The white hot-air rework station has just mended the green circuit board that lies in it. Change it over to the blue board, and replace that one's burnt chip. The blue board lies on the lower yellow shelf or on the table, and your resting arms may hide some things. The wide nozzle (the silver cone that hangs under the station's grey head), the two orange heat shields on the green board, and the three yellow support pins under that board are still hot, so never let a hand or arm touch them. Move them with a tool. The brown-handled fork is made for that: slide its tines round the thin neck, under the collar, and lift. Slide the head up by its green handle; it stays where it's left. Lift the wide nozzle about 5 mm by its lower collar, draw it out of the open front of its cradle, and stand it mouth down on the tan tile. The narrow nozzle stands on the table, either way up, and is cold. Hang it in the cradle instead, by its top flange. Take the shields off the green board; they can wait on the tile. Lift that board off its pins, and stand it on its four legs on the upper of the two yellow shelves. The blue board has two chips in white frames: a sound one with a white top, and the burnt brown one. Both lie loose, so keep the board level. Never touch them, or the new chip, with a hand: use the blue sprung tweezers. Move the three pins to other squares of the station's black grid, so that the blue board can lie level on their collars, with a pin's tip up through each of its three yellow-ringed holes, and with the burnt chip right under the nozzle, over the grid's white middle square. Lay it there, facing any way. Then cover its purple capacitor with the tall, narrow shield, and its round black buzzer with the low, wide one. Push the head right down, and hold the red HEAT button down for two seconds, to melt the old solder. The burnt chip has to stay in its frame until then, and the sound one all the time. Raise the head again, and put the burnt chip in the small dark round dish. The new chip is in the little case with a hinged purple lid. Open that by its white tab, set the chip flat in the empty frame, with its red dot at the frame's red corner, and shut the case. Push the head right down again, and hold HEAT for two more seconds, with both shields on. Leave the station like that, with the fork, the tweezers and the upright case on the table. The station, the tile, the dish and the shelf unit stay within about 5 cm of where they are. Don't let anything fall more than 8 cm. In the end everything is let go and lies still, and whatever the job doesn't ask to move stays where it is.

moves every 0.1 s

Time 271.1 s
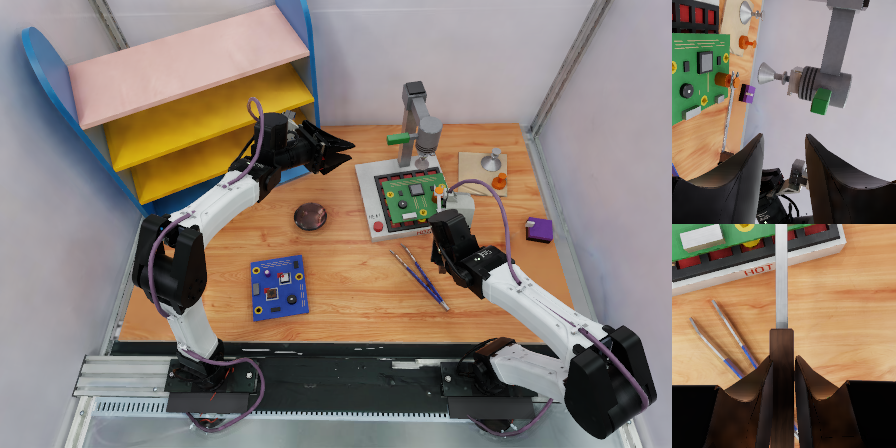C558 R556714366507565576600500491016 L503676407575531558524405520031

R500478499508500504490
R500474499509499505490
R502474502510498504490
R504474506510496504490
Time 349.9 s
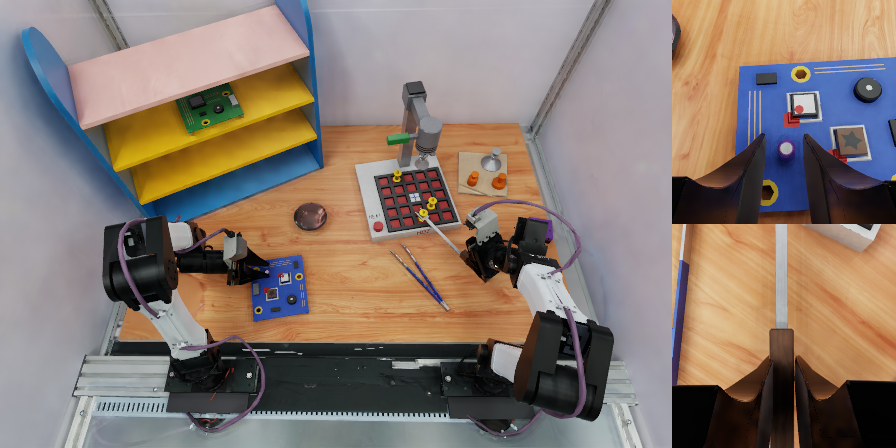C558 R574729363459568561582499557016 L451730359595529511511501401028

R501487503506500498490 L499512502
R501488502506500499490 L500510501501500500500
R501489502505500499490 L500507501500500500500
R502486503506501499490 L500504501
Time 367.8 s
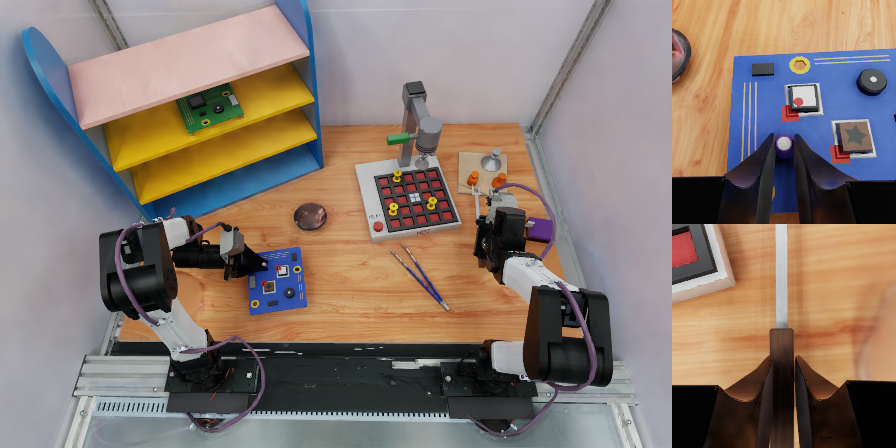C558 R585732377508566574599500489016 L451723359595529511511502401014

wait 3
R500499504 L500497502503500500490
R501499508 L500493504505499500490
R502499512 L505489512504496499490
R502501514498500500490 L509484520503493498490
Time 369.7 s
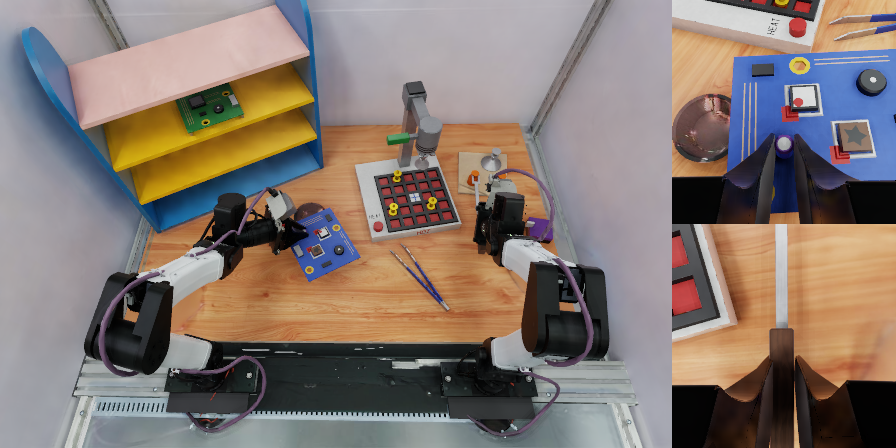C558 R586730385508566574599500489016 L479710375585532543545500411014

R500503498 L545464554507459492490
R500502498 L542466552508458491490
R500502498 L541469549508457491490
R500502498 L539471546508457490490
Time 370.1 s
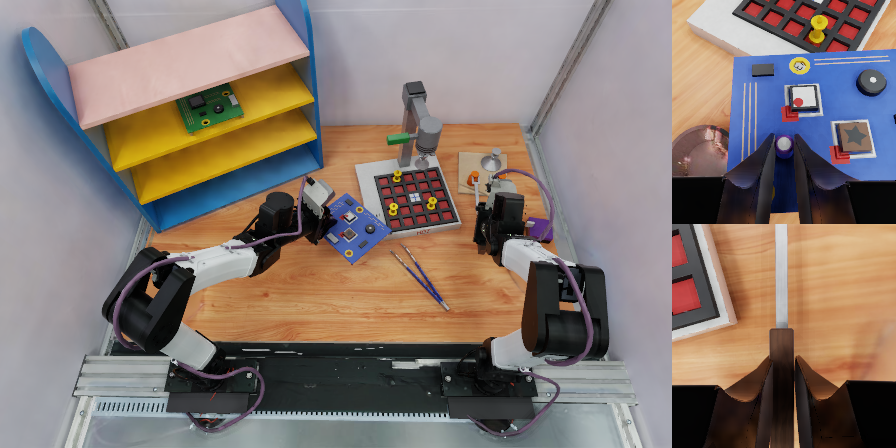C558 R586730385508567574599500489016 L495710384568535564568500427014

R500502498 L537474542508459491490
R500501498 L534476538508462491490
L530476534508465491490
L527477530508467491490
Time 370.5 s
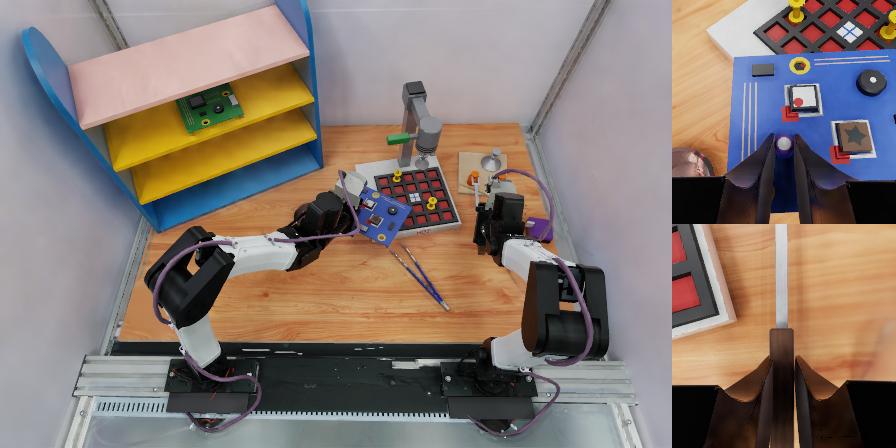C558 R586731385508567574599500488016 L509711392548535580585502448014

L524478526507469492490
L523479523507471492490
L521480520506473493490
L520481518506474493490
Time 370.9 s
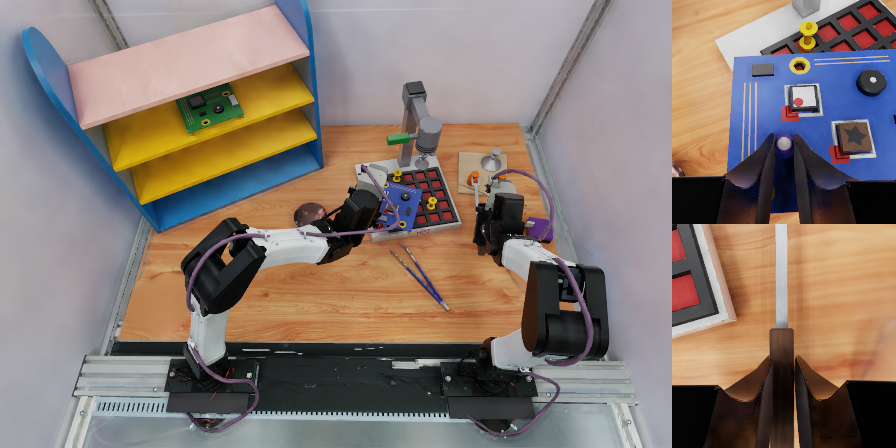C558 R586731385508567573599500488016 L518711398531534589594503467014

L518482516506475493490
L517484514506476493490
L515485513506477494490
L514486512505477495490
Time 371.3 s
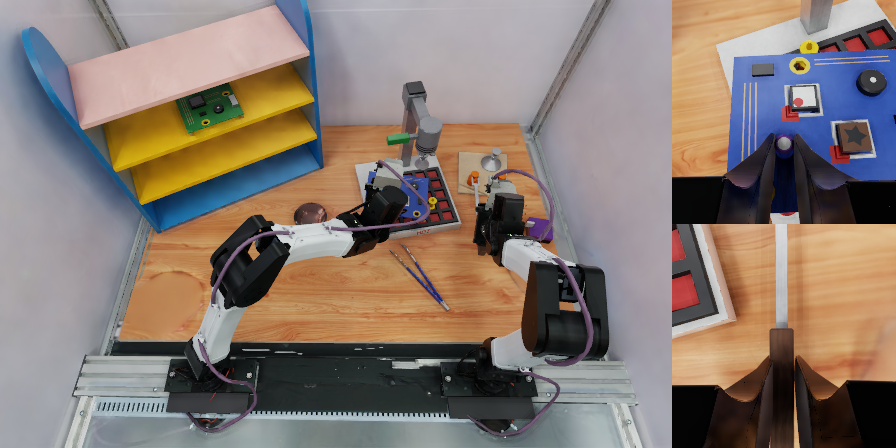C558 R586731385508567573599500489016 L525712402516534593598503482014

L512485513505477495490
L509486513505477496490
L507486514506477496490
L506488515506478497490
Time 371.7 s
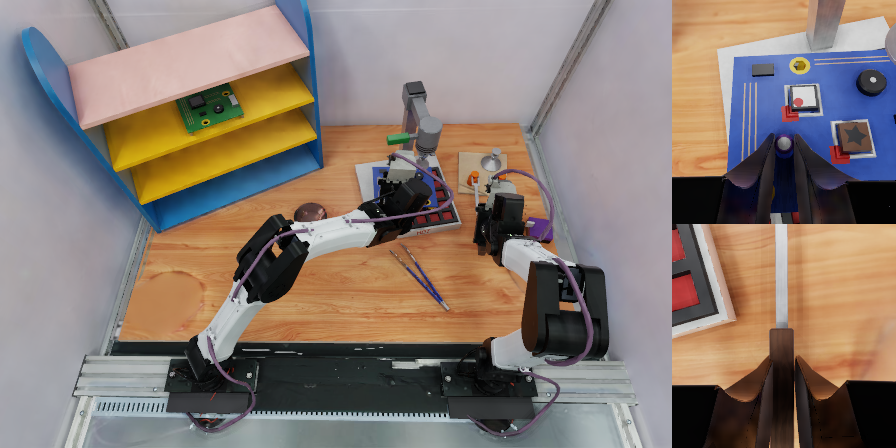C558 R586731385508567573599500489016 L531712408502534594600502498014

L509492515506482498490
L511495513506486498490
L508501507506490499490
L505505502505492499490
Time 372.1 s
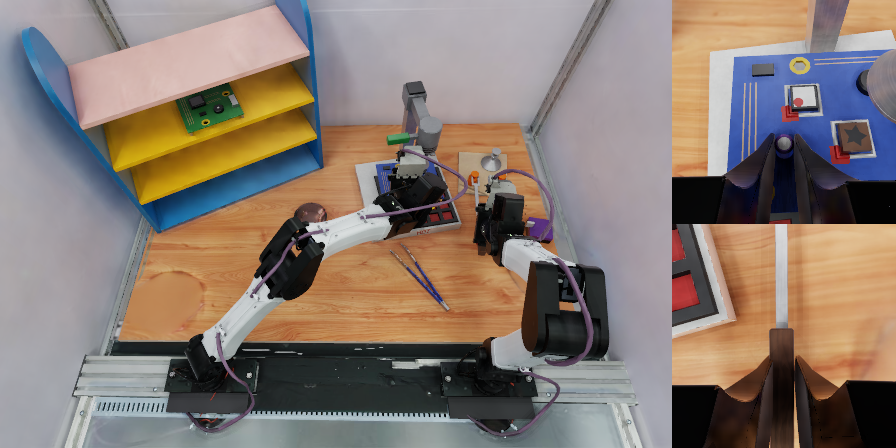C558 R586731385508567573599500489016 L535716412494534594600503505014

L502499499506494498490
L502490499507494496490
L502484499507495496490
L502484499507495496490
L502484499507495497490
L502484499507495497490
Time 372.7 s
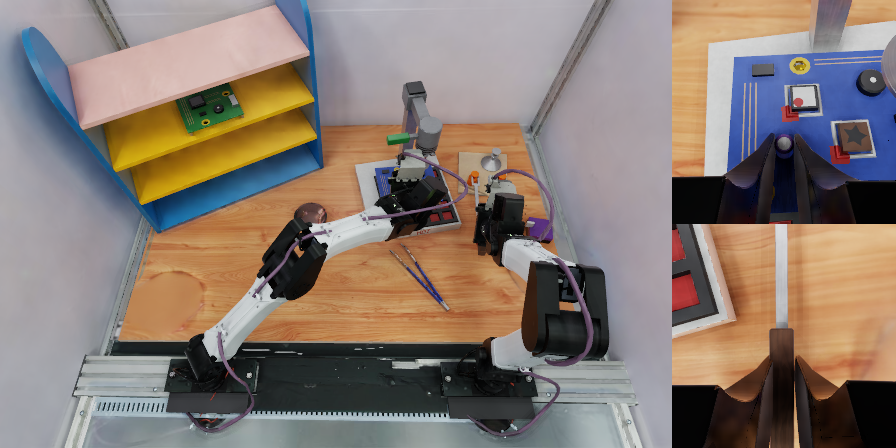C558 R586731385508567573599500489016 L534718412493535593600504506014

L502485499507495497490
L502486500507496496490
L501488502505496496490
L499491503504497497490
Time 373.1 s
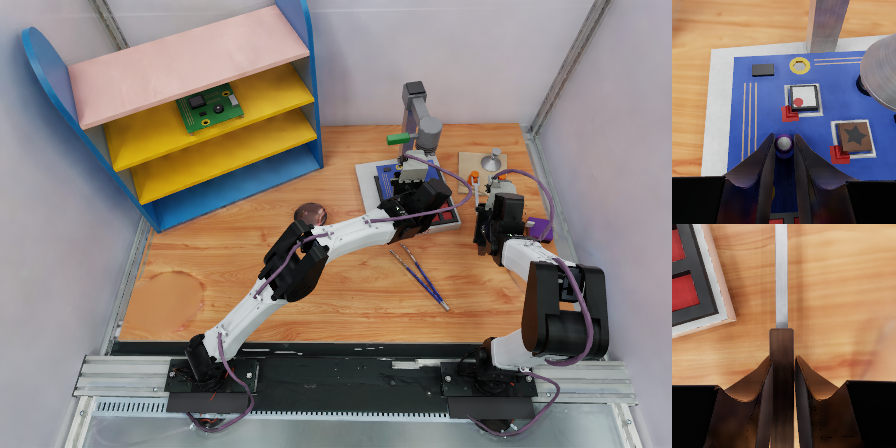C558 R586731385508567573599500489016 L536715411490530595600501510014

L498495503
L498499502
hold
hold
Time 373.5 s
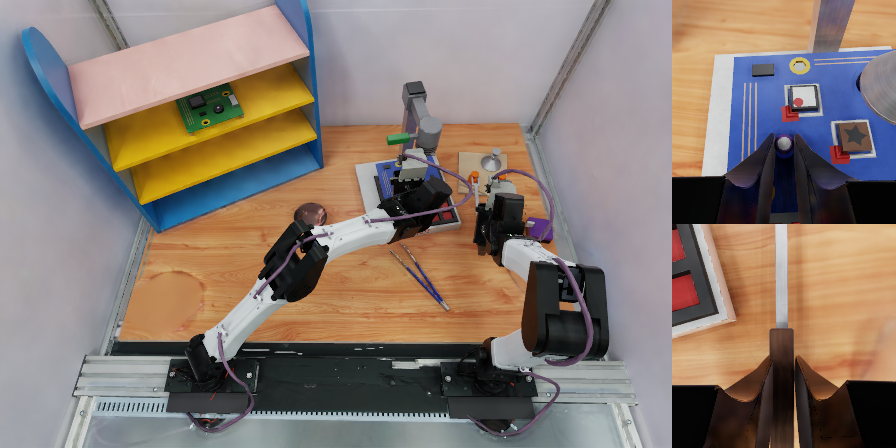C558 R586731385508567573599500489016 L535714412489528595599500511014

L499502499
L500502499
L500502499
L500502499
L500502499
L500502499
L500502499
R500500504 L500504499
R500500507 L500507499501500499490
R500500507 L500510499500500500490
R500500507 L499512498
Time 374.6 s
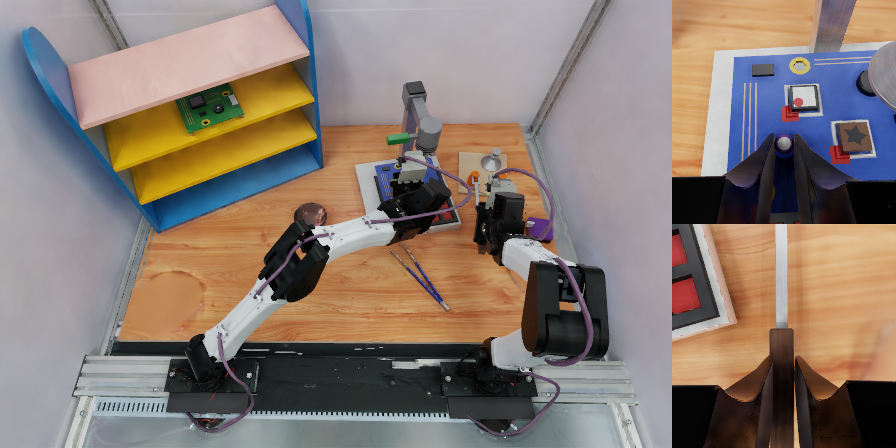C558 R587730386508567574599500489016 L535716412489528595599500511014

R500502505 L500506499
R499504504 L500505500
R499504504 L500502500
R500504504
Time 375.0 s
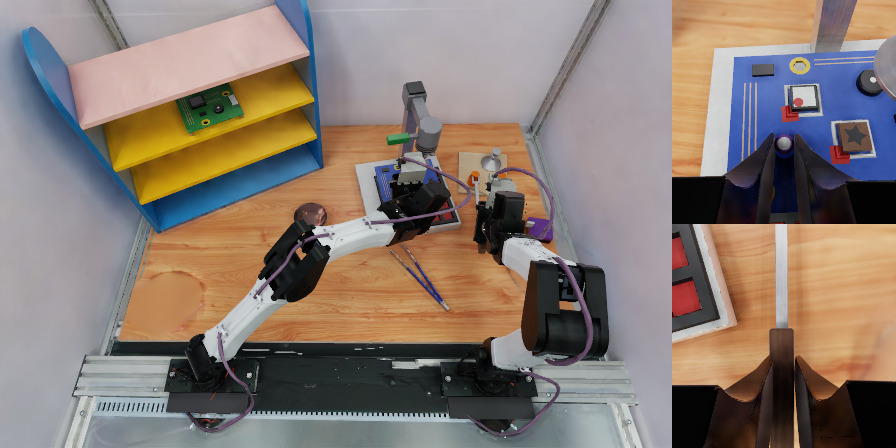C558 R587730386508567574599500489016 L535717411489528595599500511014

R499503503
R499502502
R499500502
hold
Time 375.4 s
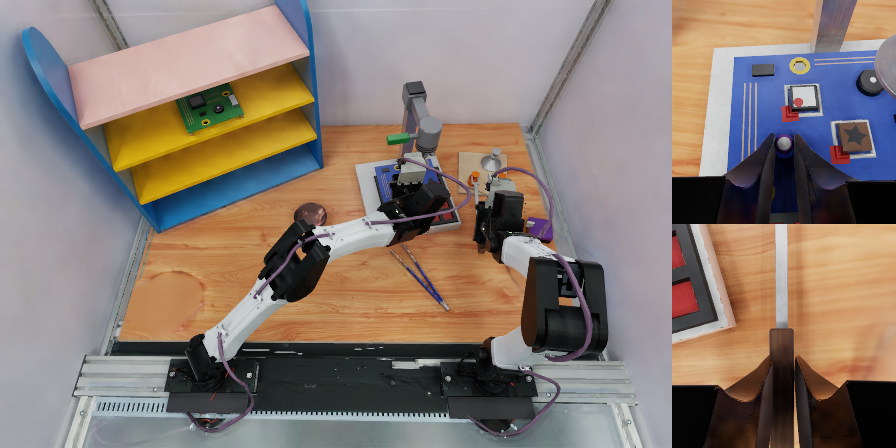C558 R587731386508568573599500489016 L535717412489528595599500511014

hold
hold
hold
hold
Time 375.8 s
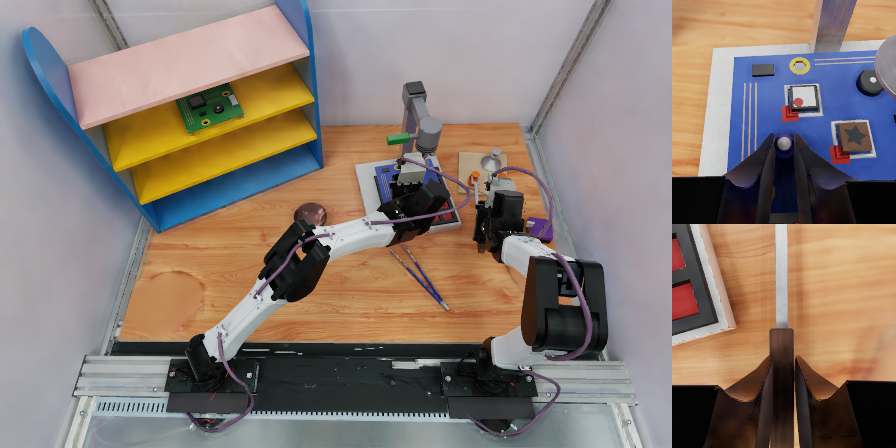C558 R587731387508567573599500489016 L535717412489528595599499511014

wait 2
R501500503 L500502499
R501500507 L501503499501501501490
R501500509 L501503499
R501500509 L501501499
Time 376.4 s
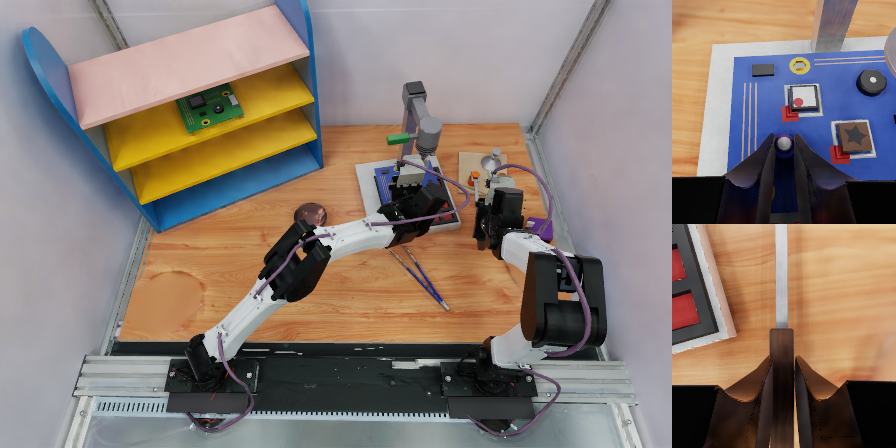C558 R587731389508567574599500489016 L535719411489528595599499511014

R500500505 L502498499
R500500502 L502496500
L501497499
L501498499
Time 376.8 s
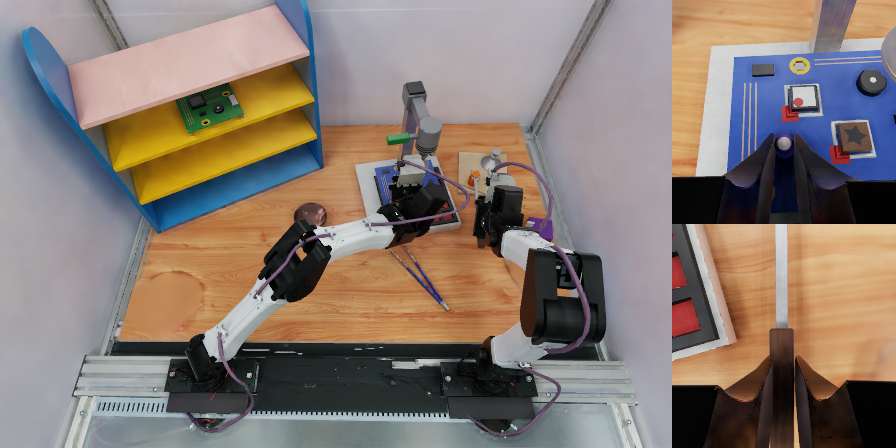C558 R587731390508567574599500489016 L535718412490527596599499511014

L501498499
L501498499
hold
hold
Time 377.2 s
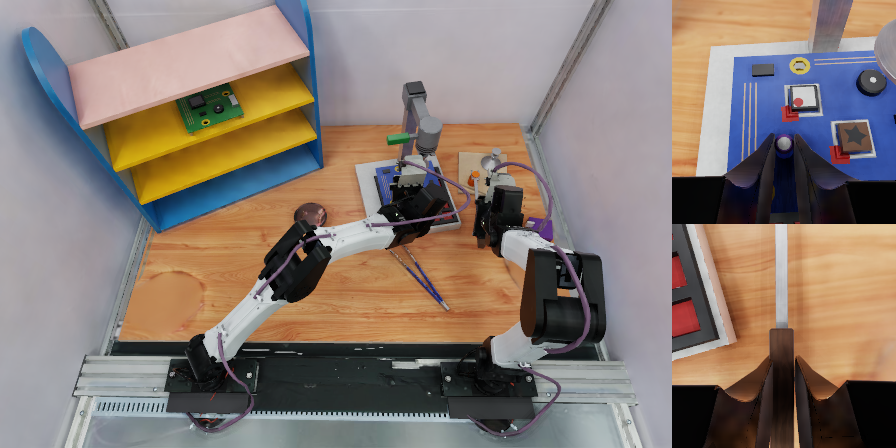C558 R587731390508567574599500489016 L535718411490527596599500510014

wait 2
R500495500501500500490 L499501500499500501490
R500490501503500500490 L499504500
R500486502504500499490 L499506500499500502490
R500481503506500499490 L499509500
R500476503507500499490 L499510500498500503490
R501472504508500499490 L499511500498500503490
R501473503508500499490 L499511500498500503490
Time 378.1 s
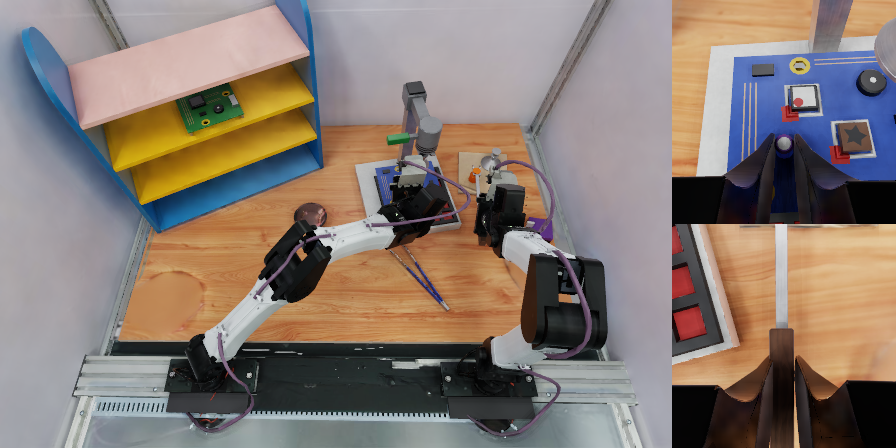C558 R587728390509565576599500489016 L535718411490527596599501510014

R501474503508500499490 L499511500498500503490
R500486501504500500490 L499511500
R500497500501500500490 L499511500
L499511500
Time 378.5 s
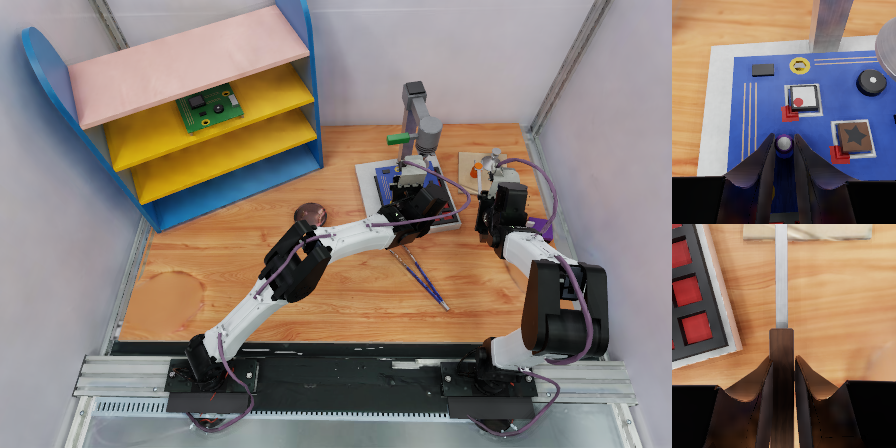C558 R587724391509562578599500489016 L535718411490527596599501510014

L499511500
L500510500
L500506500
hold
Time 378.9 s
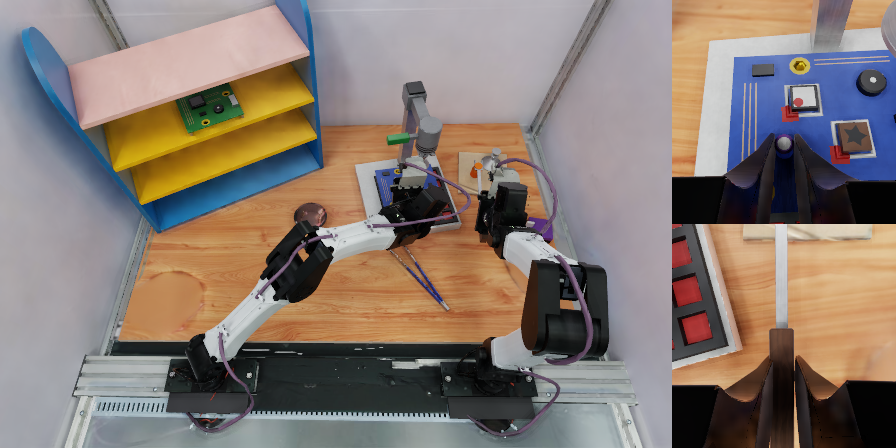C558 R587724391509562578599500489016 L535721411489528595599503510014

hold
hold
hold
L499502500
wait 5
L499501500500500500517
L499501500500500500517
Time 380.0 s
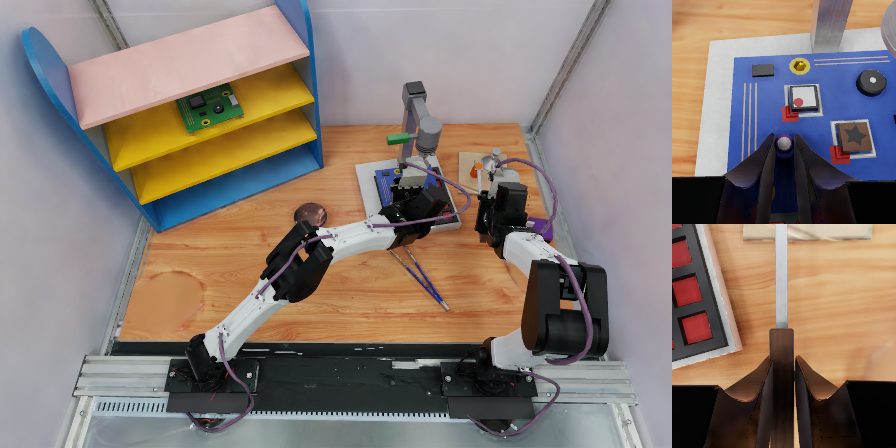C558 R587724391509562578599500489016 L535721411489528595599503510021

L499501500500500500516
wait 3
L500492500501500499500
L500484500502500498500
L500478500502500497500
L500473500503500496500
L499468500504499495500
L498464500504499494500
L499462490504499493500
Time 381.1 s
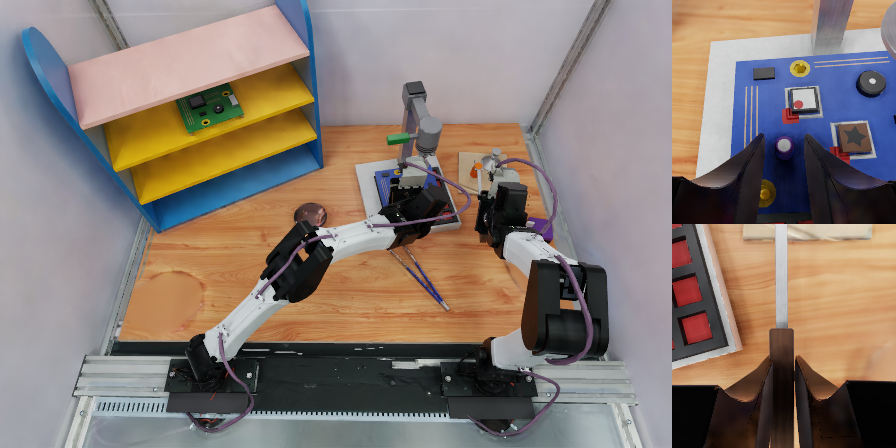C558 R587724391509562578599500489016 L535720411489528595599503511030

L500460480503499493500
L506455471504503491500
L513452467505507490500
L510451478505517491500
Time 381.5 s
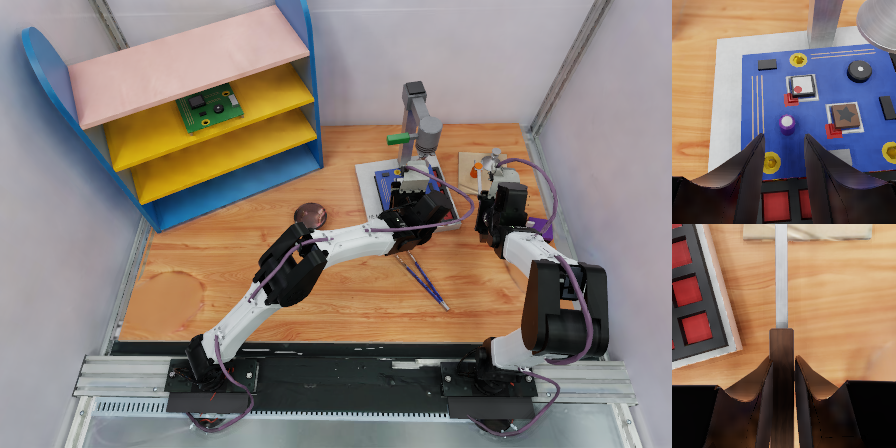C558 R587724391509562578599500489016 L535715405491528596600502508030

L506447493506525492500
L501444502506534493500
L499439507507540493500
L496435507508545492505
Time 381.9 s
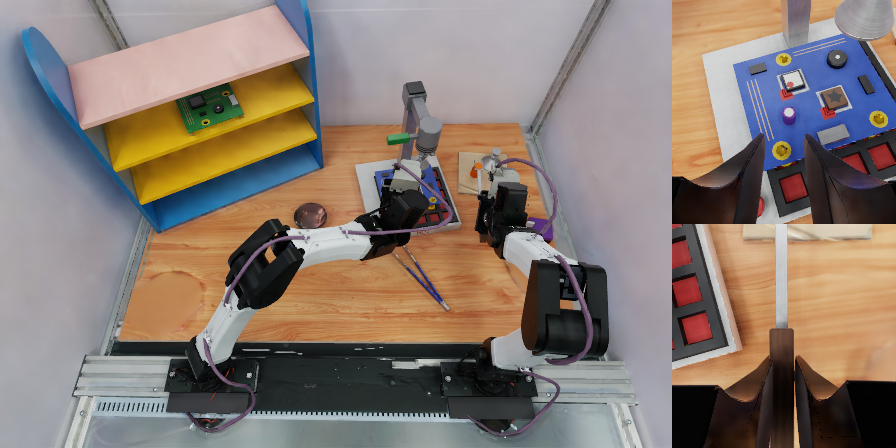C558 R587724391509562578599500489016 L532708401518529594598502481030

L496435502508549492505
L496436497507551493505
L496438492507552493500
L497435490508551493500
